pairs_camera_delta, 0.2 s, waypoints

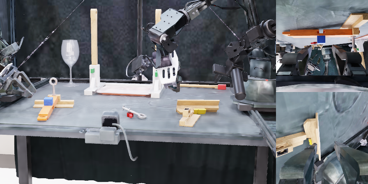R 119 -21 1277, 28 62 73, 1 -76 64, 27. L -344 0 1310, 86 48 17, -2 -31 95, 47. Camera 321, 1 -98 -19

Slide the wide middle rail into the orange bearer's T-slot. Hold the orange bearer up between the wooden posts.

R: position x=+3 y=+9 z=-6 rotation rx=-0.3 ry=-1.6 rz=+0.3 grip=-1 | L: position x=+0 y=+0 z=+0 rotation rx=-0.1 ry=-0.1 rz=+0.0 grip=+1
